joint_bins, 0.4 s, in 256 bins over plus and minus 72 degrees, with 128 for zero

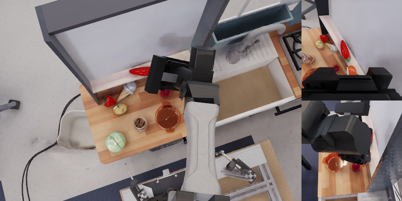R joints -24 90 70 -40 -30 -80, 373 -110 157, 60 29 -75, 76 -49 43, 31. Camera 154 41 966, 19 -7 -98, -29 -96 1

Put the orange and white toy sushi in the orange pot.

128 114 110 111 137 107 0
